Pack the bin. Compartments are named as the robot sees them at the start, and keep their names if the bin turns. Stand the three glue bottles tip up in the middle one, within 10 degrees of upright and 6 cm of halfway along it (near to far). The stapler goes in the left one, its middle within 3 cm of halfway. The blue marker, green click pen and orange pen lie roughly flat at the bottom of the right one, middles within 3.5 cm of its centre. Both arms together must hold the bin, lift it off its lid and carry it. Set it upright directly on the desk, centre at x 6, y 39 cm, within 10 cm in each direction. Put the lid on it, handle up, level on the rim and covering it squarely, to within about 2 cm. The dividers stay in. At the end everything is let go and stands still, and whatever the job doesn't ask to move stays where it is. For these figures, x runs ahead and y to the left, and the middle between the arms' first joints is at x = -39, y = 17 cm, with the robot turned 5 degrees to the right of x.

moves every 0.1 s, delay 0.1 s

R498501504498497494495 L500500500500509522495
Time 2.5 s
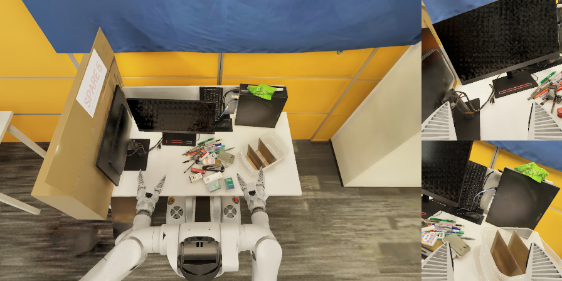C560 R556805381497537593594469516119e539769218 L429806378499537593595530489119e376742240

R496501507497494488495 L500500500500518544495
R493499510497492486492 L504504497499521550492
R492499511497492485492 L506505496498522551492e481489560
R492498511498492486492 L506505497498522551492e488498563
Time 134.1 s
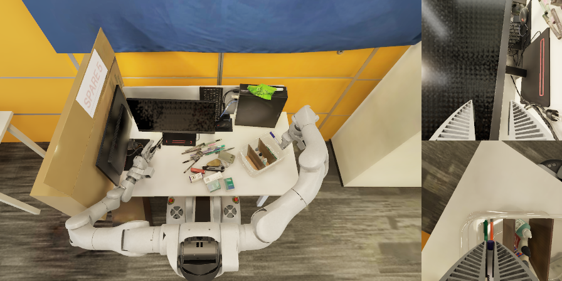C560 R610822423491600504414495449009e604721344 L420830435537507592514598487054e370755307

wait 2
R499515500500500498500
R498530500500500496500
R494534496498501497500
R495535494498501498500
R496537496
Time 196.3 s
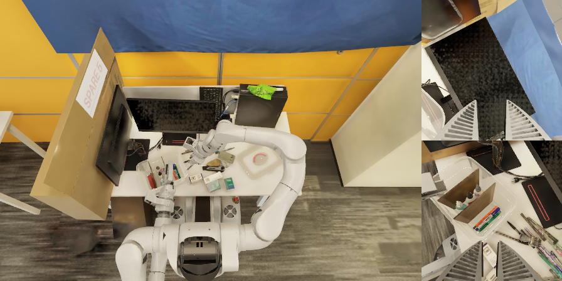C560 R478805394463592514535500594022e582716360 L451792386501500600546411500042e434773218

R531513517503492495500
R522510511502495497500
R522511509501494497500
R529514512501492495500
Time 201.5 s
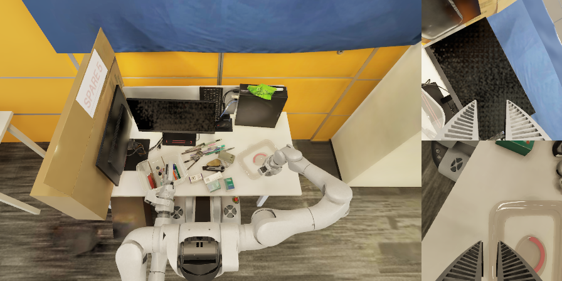C560 R586849395493599513450485585022e620729311 L451792386501500600546411500042e434773218

R501502498
R501502498
R501502498
R501501499
R501501499
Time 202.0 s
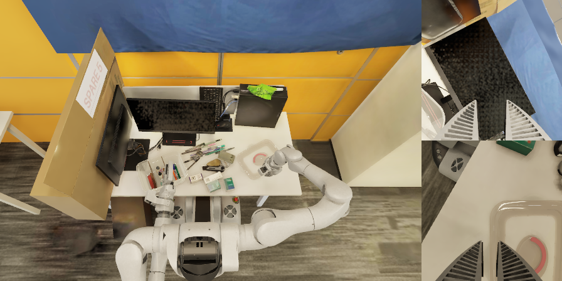C560 R586849395493599513450486585022e620729312 L451792386501500600546411500042e434773218

R500500500
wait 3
R499513502500499500492
R499523503500499500492
R500520500499500500494
R500517500
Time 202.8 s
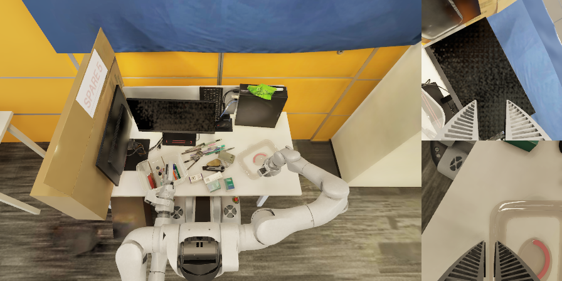C560 R586854395493599512449486585014e620729315 L451792386501500600546411500042e434773218

R500515503
R501515502
R500512502
R500510502
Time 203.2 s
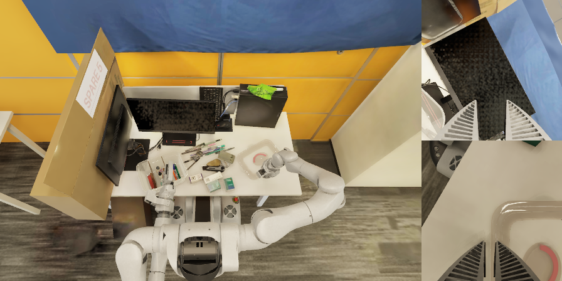C560 R586860395493599512449486585014e619729318 L451792386501500600546411500042e434773218

R500507502
R501506502
R501505503
R500505503
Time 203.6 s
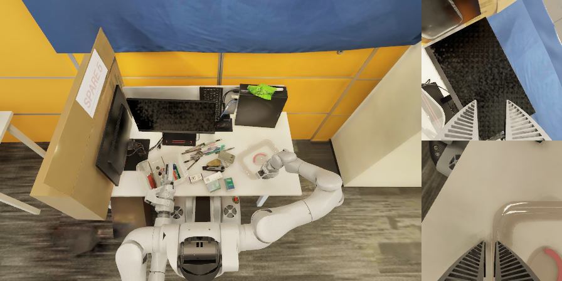C560 R586864395493599512449486585014e618730320 L451792386501500600546411500042e434773218

R500504503
R500503503
R500502503
R500501503
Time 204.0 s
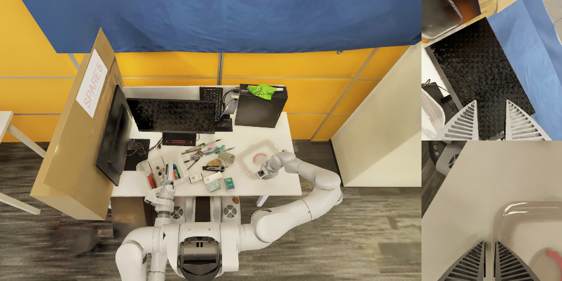C560 R585866395493599512449486585014e618730321 L451792386501500600546411500042e434773218

R501500504
R501499504
R500499503
R499499503
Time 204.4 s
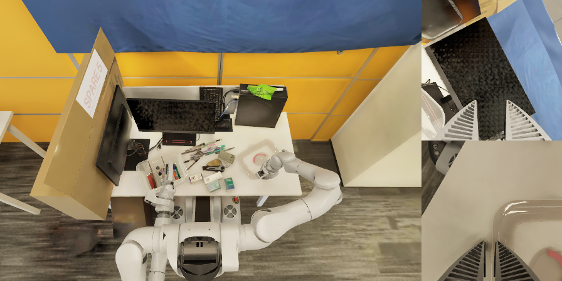C560 R586866396493599512449486585014e618731322 L451792386501500600546411500042e434773218

R499499503
R500499502
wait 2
R500499501500500500485
R500499500500500500485
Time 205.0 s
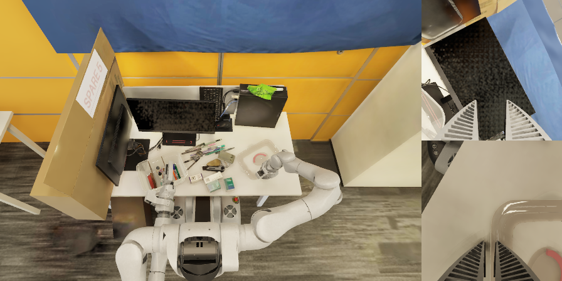C560 R586866396493599512449486585008e617730322 L451792386501500600546411500042e434773218

hold
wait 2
R501494500499499501499
R501488501498499502499
R501484502498500503499
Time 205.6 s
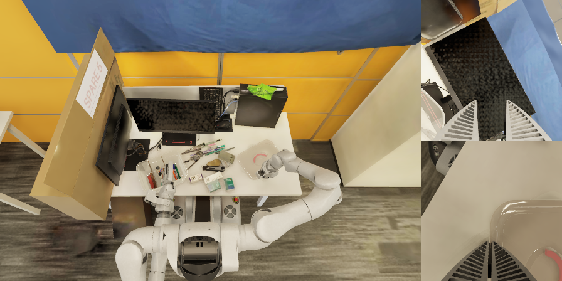C560 R586864396492599511449487585002e618730322 L451792386501500600546411500042e434773218

R501482503498500503499
R502475504496499504499
R503469504495499505499
R503467505496499506499
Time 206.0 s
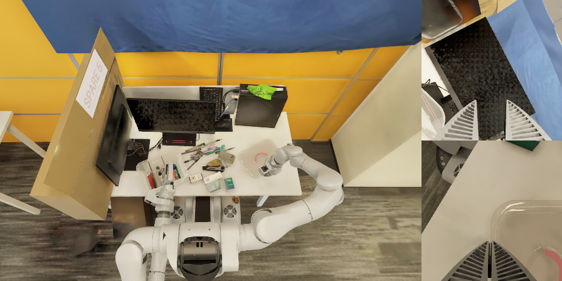C560 R587856396487599505450489586002e618729321 L451792386501500600546411500042e434773218

R503467505496499506499
R502480504498499503499
R500493503
R499498501
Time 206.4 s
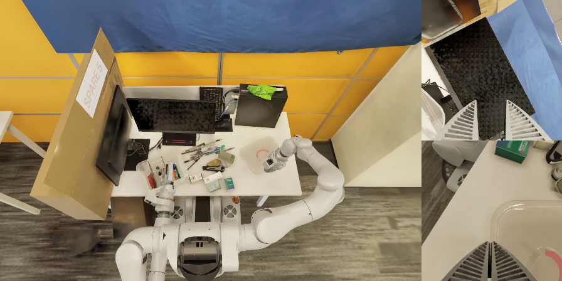C560 R588847397482598500450490586002e617727322 L451792386501500600546411500042e434773218

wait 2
R491486499500503503499 L500501500500501502500
R484473499500507505499 L501501499500501503500
R485473501501508505499 L502500499500501503500
R480479501500508505499 L501500499500501504500
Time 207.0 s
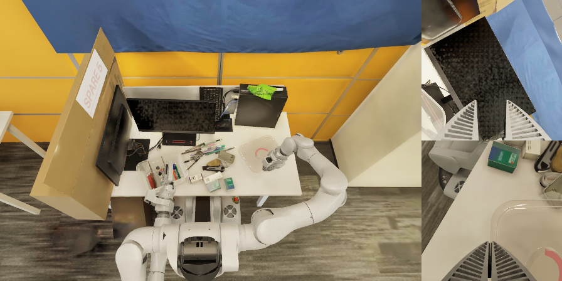C560 R584840397478597501455488588001e618726319 L451792386502500600548412499042e434773218

R472482500500509506499 L501500499500501504500
R469483499500509506499 L501501498500501504500
R468486499499509506499e501493495 L500502498500501504500
R467488500499508505499e500491499 L500502498500500504500
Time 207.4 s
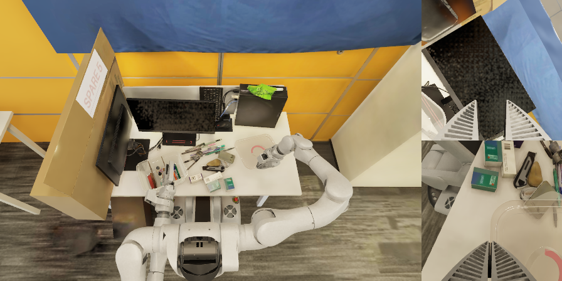C560 R572833396469595504467486593001e620726315 L452792385503500600551414499042e433773218

R467486504501507504499 L500502498500500504500
R478491501500505503499 L500502499
R478492500499505504499 L500502499500501503500
R471490502499507505499 L500502498500501504500
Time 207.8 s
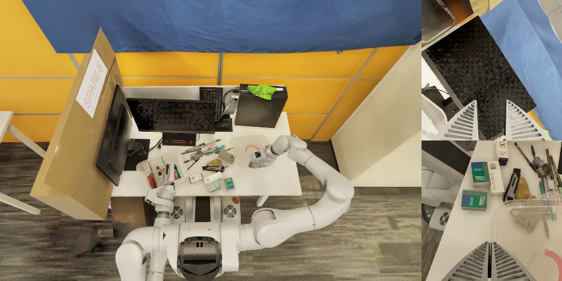C560 R560828396464593506477485596001e620724315 L452792385504500600555416498042e433773218

R466487503500507505499 L501502498500501504500
R479492502500505503499 L500502499
R479492501500505503499 L500502499499501503500
R470489502499506505499e498490505 L501502498500501503500
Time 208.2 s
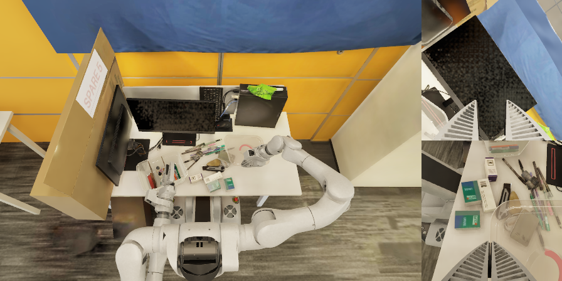C560 R549824397459591508486485598001e619723315 L452792385505500600558418498042e432772218

R466487502499507506499e498489508 L501502498500501503500
R481493500499504503499 L500502498
R480494499499504503499 L500502498500500503500
R471491501499506504499 L501502499500501504500
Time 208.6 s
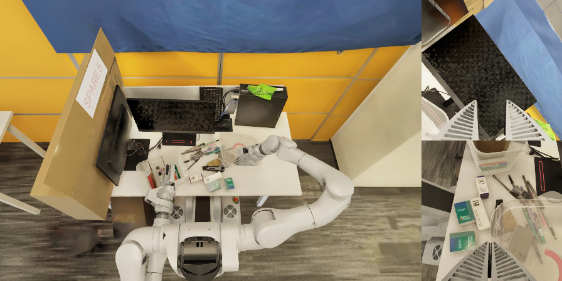C560 R538820397453588511495485599001e619721317 L452792385505500600560420497042e431772217

R467489500498506505499 L501502499499501504500
R480496497498504503499 L501501499500501503500
R480496498498504502499 L501501498500501503500
R472491499498505504499e495490512 L501502498500501504500
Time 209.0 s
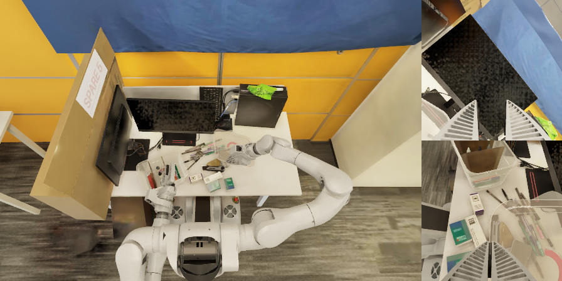C560 R526815398449585513504487599001e618719320 L453792385506501600563422496042e430772217

R468490499498505505499 L500501499500500504500
R481494499498504502499
R480494500498503502499 L500501499500500502500
R472491500498504504499 L500501499500501503500
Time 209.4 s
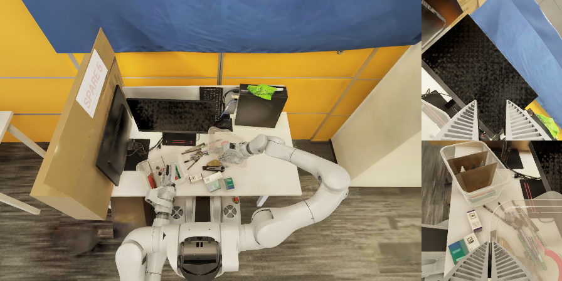C560 R515810398445582515511490599001e616715325 L453792384507501600565424496042e430772217

R468490499498505504499 L501502498500501504500
R481496498498503502499 L502501499500501503500
R481495498498503502499 L501500499500501503500
R473490501498504504499 L501500499500501504500
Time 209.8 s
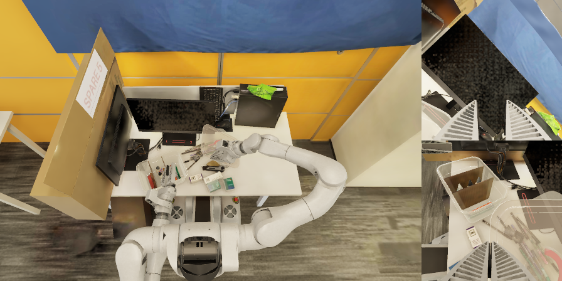C560 R505805399441579516517492598001e613713329 L453792384508501600568427496042e429771217

R469489500497504504499e492501515 L501501499500501504500
R480495498498503502499e494503511
R482498496497503502499 L500501499500501503500
R474491499497503504499 L501501499500501504500
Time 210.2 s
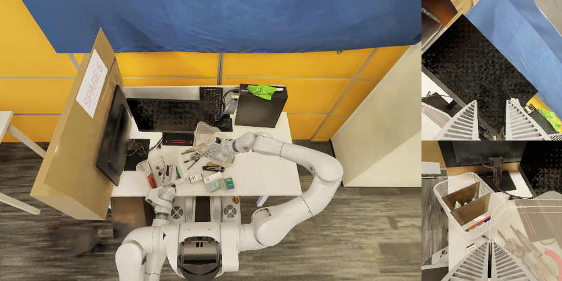C560 R494800399438576518523496597001e610712334 L453793384508501600570429495042e428771217

R469487502498504504499 L502500499500501504500
R479493502499503502499
R479493501498502502499 L500501499500500502500
R472488502498503504499e489503515 L500501499500501503500
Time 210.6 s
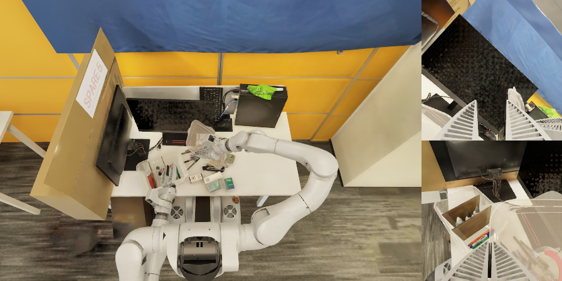C560 R484795400435574519528500596001e607710339 L454793384509501600573432494042e428771217

R468486503498504504499e488504516 L501501499500501504500
R482498499497503502499
R482497500498502502499 L501500499500501502500
R474489503497504504499 L501500499501501503500
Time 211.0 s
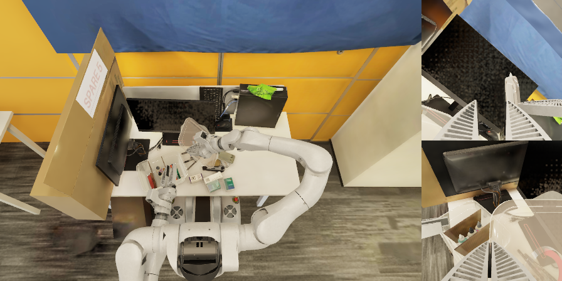C560 R473789401432571520532504595001e602710344 L454793383510502599575434494042e427771217

R467485503497504505499 L501500499501501504500
R479492502499502503499
R479492502499502503499 L500500500500500503500
R472488503498504504499 L500500499500500504500
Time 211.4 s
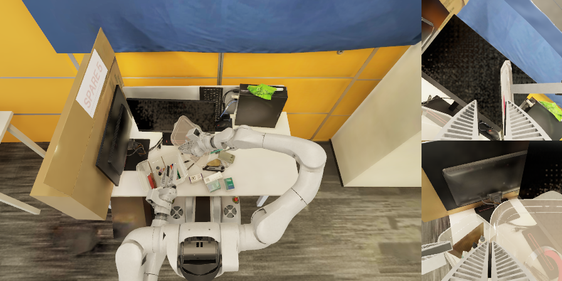C560 R463784401429568521536508593001e597709349 L454793383511502599577437493042e426770217

R468486503498503504499 L500500499501501503500
R478492501498502503499e488507511 L500499499e493500501
R482494502498502503499e491509509 L500500500500501502500
R486499500497502502499 L500500500
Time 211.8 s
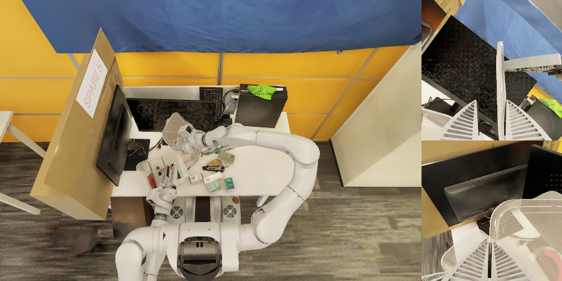C560 R452778402427564523539512591001e592708353 L454793383512502599579439492042e425770217

R486497501498502502499 L500499500500500502500
R487495502
R489496502499501501499
R491497501499501501499 L501500500501501502500
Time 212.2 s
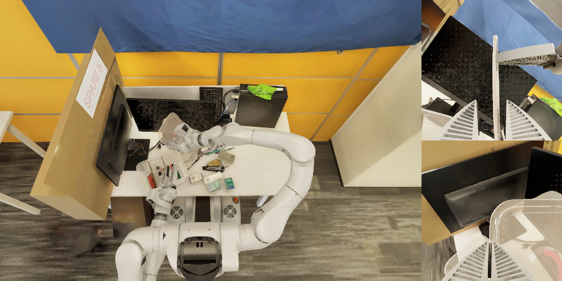C560 R447776403426563522540515590001e589709355 L454793383512502599580440492042e425770217

R493498501
R494498501500501501499
R494498502500501502499
R494498501
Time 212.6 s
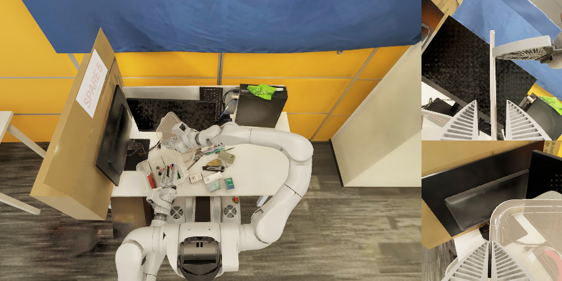C560 R445774403425562523541516590001e587708356 L455793383512502599581441491042e424770217

R495499500499501501499
R495499501
R497500501
hold
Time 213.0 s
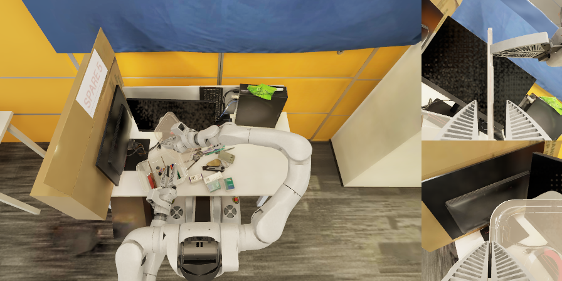C560 R443774403425562523541517589001e586709357 L455793383512501599581442491042e424771218

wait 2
L501500508
L502500517
L502501520501501500500
L501500518
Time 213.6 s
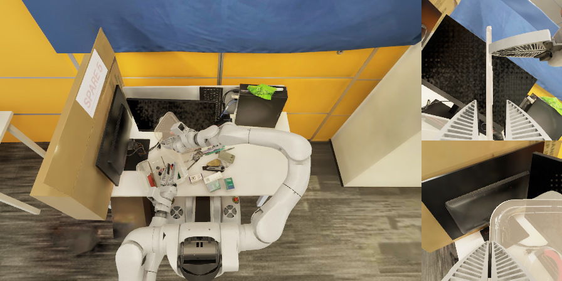C560 R443774403425562523542517589001e586709357 L455793387513501599581442490042e424774220

L501500515
L500501508
L500501506
L500502507
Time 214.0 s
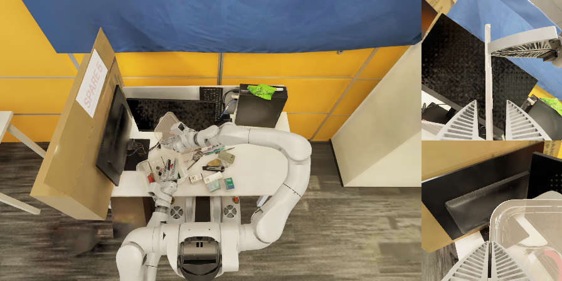C560 R443774403425562523542517589001e586709357 L456793391514500599581443489042e424779224

L500501507
L500501506
L500501506
L500502506500500499500
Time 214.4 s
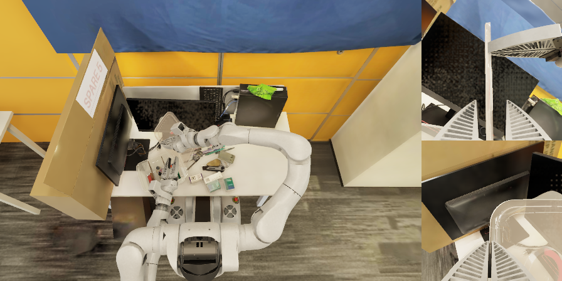C560 R443774403425562523542517589001e586709357 L456793394514500599581443489042e424781226

L500502505
L500501504
L500500502
hold
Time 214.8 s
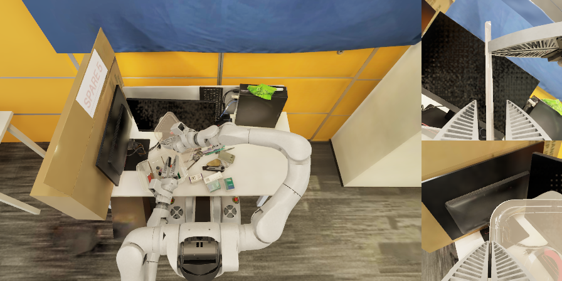C560 R443774403425562523542517589001e586709357 L456793396514499599581443488042e424783228

hold
hold
L499501500500500499492
L500501500500500499492
L500500500500500500484
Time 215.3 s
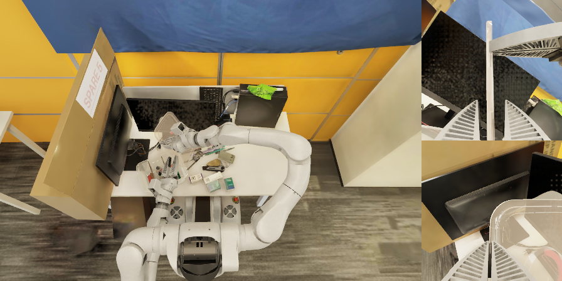C560 R443774403425562523542517589001e586709357 L456793396514500599581442489035e424783228

L500500500500500500484
L500500500500500500485
L500500500500500500489
L501500500500500500491
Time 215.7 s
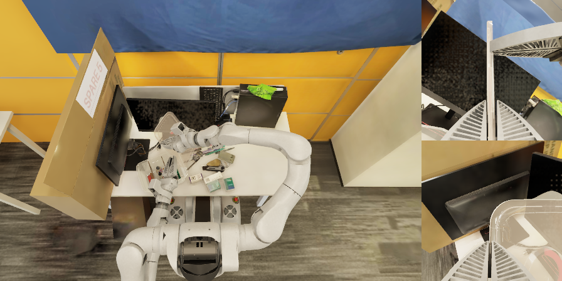C560 R443774403425562523542517589001e586709357 L456793396514500599581442489012e424783228

L501500500500500500493
L501500500500500500495
L501500500500500500495
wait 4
R500500500500500500515
R500500500500500500515
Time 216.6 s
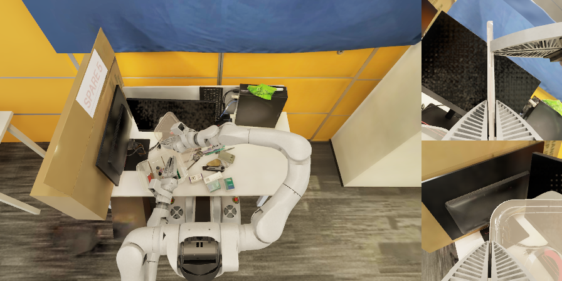C560 R443774403425562523542517589003e586709357 L456793396513500599581442489010e424783228

R500500500500500500511
hold
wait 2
R511491496
R523482492
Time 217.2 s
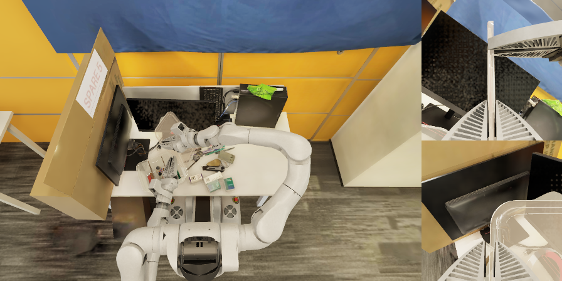C560 R443773403425561523542517589014e587709356 L456793396514500599581442489010e424783228

R528476491
R532484494504496499500 L497503498501499507491
R536493495508491497500 L494506495501499514491
R528500498506494497500 L496505495500499510491
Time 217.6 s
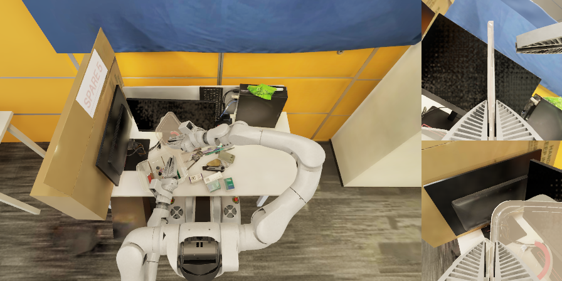C560 R454767400424561522538514592014e595707350 L455794395513500599585448489010e424783228

R524509501507493497500e516516489 L495500494500499511491
R526517501510488496500e517522489 L494494492501499515491
R529523500510487496500 L493492491501499517491
R529522500510488496500 L494492491500498517491
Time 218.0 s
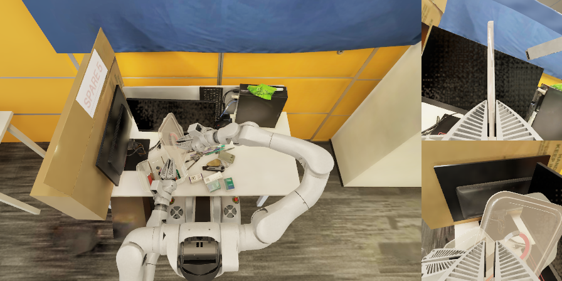C560 R464770401423561520524499597014e603713344 L453794393511502599594467490010e421780226

R527521500510488497500 L494494491500498517491
R526520501511487498500 L495496491500499517491
R527521501510487498500 L494497491500500518491
R528521502510488498500 L494498492499500518491
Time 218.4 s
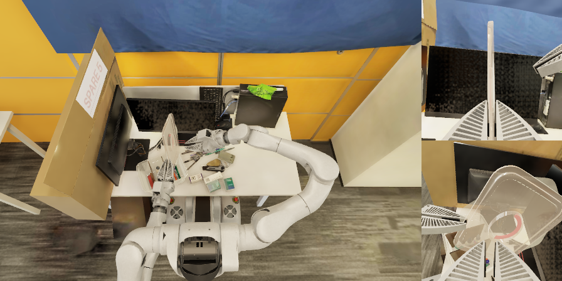C560 R475777401423562515504482598014e609720338 L450791390508504600599493492010e417776224

R527520502511488498500 L495500492499499517491
R527520501511487498500 L494501491499499517491
R527521501511487498500e507521488 L495503491499500517491e484487498
R527522501511488498500e506521489 L494504491499500517491e484488499
